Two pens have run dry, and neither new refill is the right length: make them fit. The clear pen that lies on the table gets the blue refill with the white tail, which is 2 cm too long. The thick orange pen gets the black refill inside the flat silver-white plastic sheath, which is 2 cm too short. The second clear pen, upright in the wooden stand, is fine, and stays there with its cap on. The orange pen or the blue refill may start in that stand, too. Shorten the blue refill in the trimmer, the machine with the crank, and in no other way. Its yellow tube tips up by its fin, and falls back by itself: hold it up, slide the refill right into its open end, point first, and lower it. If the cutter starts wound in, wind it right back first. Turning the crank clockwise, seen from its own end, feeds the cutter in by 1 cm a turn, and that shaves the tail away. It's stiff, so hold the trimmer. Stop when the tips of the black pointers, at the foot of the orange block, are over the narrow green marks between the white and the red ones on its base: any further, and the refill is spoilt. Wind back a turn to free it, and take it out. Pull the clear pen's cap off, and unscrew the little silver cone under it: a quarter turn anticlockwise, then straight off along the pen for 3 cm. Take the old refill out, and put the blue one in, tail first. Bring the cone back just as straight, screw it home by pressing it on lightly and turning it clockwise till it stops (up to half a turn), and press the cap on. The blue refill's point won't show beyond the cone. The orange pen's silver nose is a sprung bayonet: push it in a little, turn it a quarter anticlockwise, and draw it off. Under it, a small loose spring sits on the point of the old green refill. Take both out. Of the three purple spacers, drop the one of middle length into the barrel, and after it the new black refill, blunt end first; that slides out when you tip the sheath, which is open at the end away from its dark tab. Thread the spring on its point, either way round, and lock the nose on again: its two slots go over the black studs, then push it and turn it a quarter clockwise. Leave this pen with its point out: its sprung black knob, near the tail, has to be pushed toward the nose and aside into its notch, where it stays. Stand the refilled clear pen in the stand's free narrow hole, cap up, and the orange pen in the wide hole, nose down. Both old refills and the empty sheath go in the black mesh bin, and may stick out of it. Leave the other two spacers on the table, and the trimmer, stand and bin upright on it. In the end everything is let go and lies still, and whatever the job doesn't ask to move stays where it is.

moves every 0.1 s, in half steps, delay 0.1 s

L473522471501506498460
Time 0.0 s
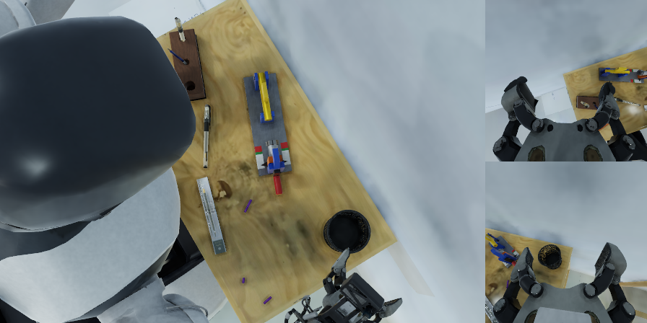C581 R563784246566528570572501431121e443766188 L476775393580556522524504403120e374765321

L445544440502512497460
L428560427500514500460
L428558427497514501460
L434564428498514499460e443430436
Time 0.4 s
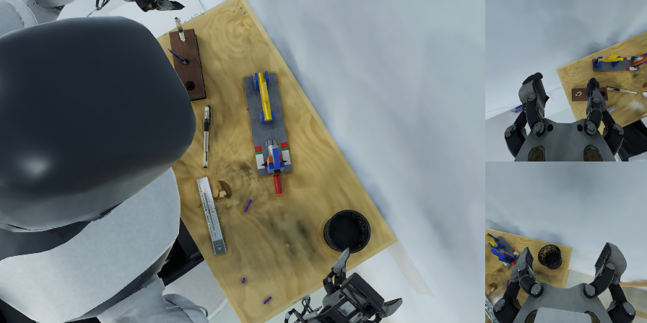C581 R563784246566528570572501431121e443766188 L465784380583554514513506401062e366758308

L438570429501516498464e445430452
L452584426499522502480
L468586433498522499492
L486574447498518496500e466474528
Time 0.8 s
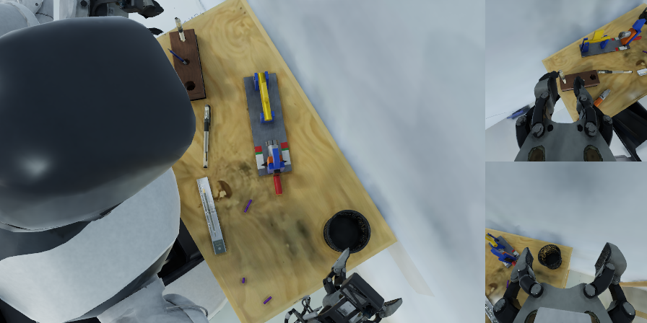C581 R563784246566528570572501431121e443766188 L457798366586551503498509400027e358748301

L493564458497516498500e457474554
L496548469499514502500
L498530480499508502500
L501512491e483488527
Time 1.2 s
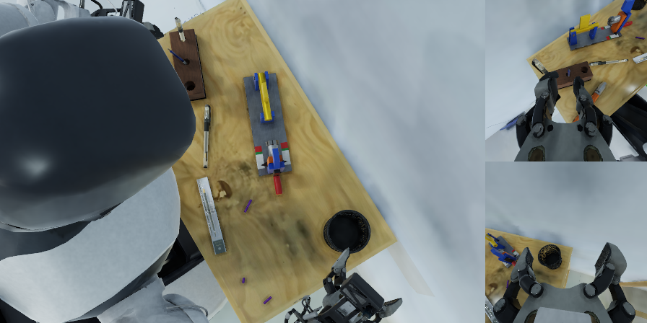C581 R563784246566528570572501431121e443766188 L456808360586550495490508401026e354745307

L501504498e484488523
L496504495
L499504497
hold
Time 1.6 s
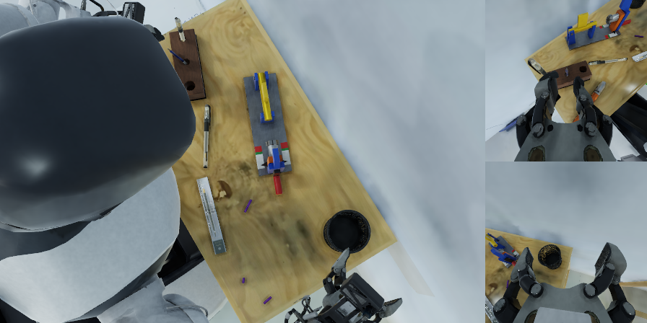C581 R563784246566528570572501431121e443766188 L456808360586550495489508401026e353744310

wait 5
L513508498
L528516496501498498500
L534518495e503512530
L531518496e498508537
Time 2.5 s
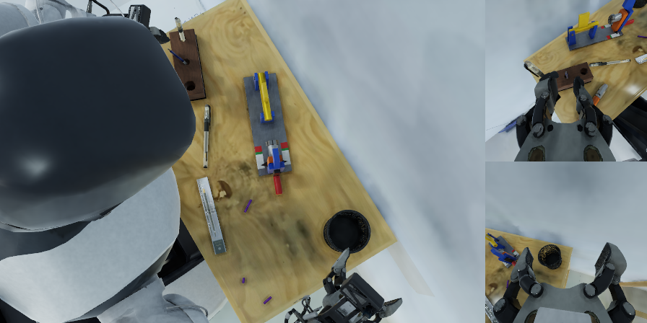C581 R563784246566528570572501431121e443766188 L461811360587550496491508401026e354746311

L520514494
L514508497
L507504500
Le497498512
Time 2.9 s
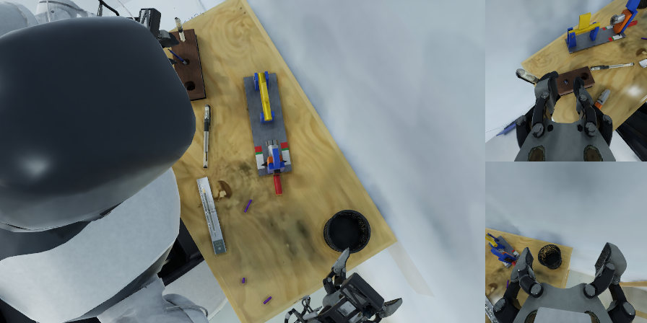C581 R563784246566528570572501431121e443766188 L464813359587550495490508401026e354748315

Le495496511
L497502498
L497502498
hold
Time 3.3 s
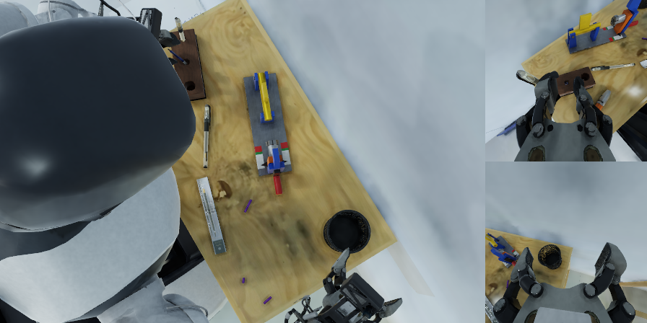C581 R563784246566528570572501431121e443766188 L464813359587550495490508401026e354747316

hold
R500500500500500500460 L498502499497500501474
R500500500500500500460 L498500499498500499474
R500500500500500500460 L500500500500500500486
R500500500500500500460
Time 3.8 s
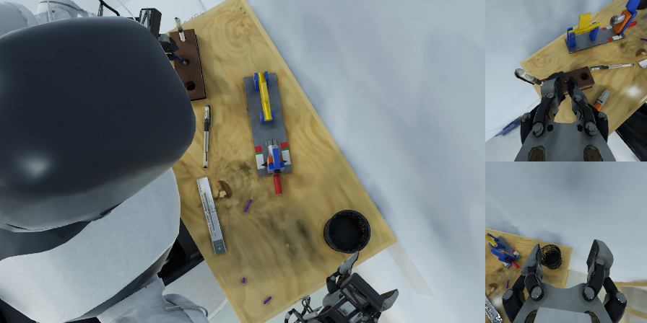C581 R563784246566528570572501431077e443766188 L464813359587550495490507401004e353747316

R500500500500500500460
R500500500500500500465
R500500500500500500481
R500500500500500500493
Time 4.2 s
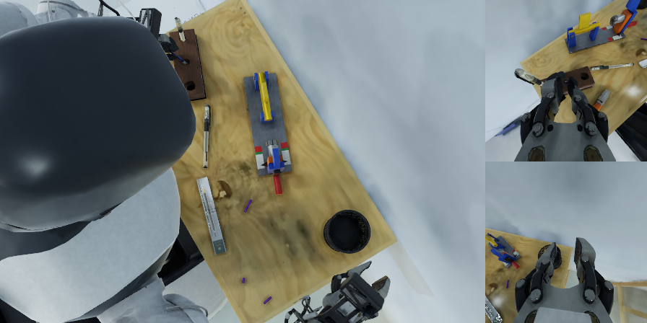C581 R563784246566528570572501431028e443766188 L464813359587550495490507401004e353747316

hold
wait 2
L493468500
L485436498
L480422495
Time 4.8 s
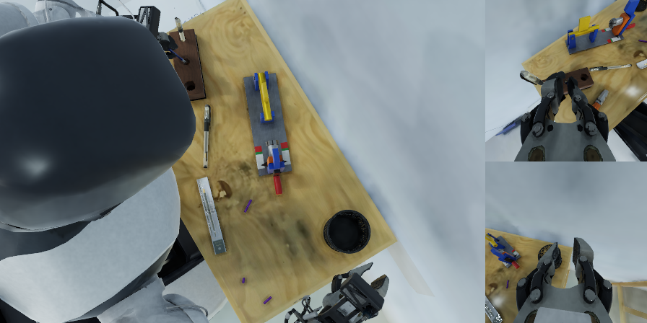C581 R563784246566528570572501431028e443766188 L463807359587550495490507401004e351744316

L478424494e464442501
L508436476494516494497e472462546
L536452454490534489497
L557466446488542485497
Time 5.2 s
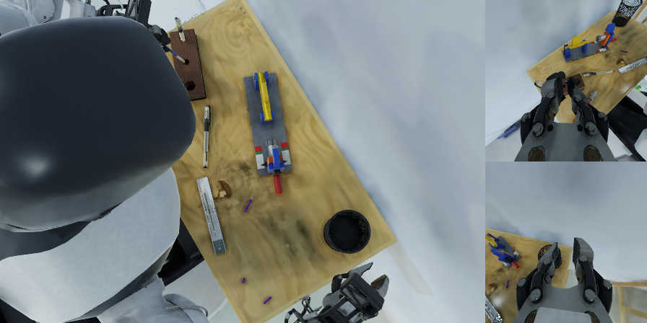C581 R563784246566528570572501431028e443766188 L464793354587546483479504402004e348739323

L567476441483546482497e527526627
R466510536506480494500 L572480441483546482497e544526642
R431520570512460489500 L567486441484548483497
R415532579512456491500 L568482439483548482497
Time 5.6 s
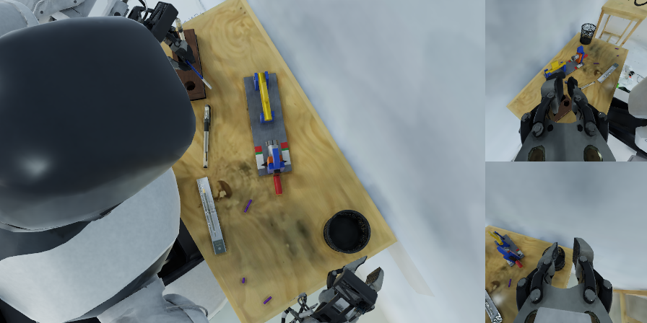C581 R556785254556521580582500442028e444765186 L478789340581530449448497415004e357745345

R417530580512456491500e528484451 L573480444483546482497e599542599
R416530582512454489500e549484441 L574478445483546482497e611536595
R412536582509452489500 L570482444484546483497
R413532583511452490500 L569482446486544482497
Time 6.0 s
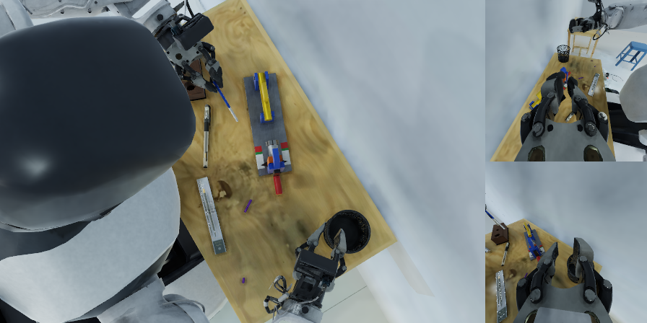C581 R538790271528509596596496472028e451764179 L493784328562511422422495437004e379752364

R418526583514454490500e584506474 L564486450486544484497e651482591
R419526581514454490500e598506474 L553492460490536489497e635478567
R415530579510452487500 L544496471495528492497
R433522567509462489500 L529498480497520493497
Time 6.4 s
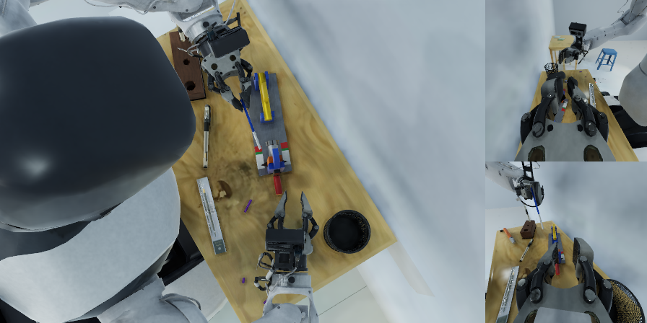C581 R520795287495498600599488505028e466766177 L504780318540498408408499460004e403751376

R447516554508468491500e576512514 L519498488498512496497
R465512537506478494500e565502505 L509502496
R479510522502486497500
R491504511501494498500 Le509482515
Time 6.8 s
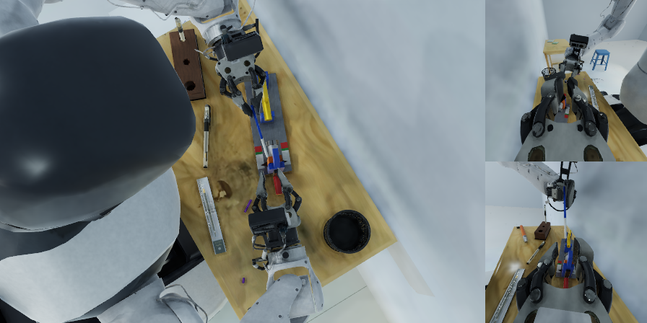C581 R512797295478494597597484520028e477768179 L506780317535496406406500465004e411750378

Le509482515
L498504503
hold
hold
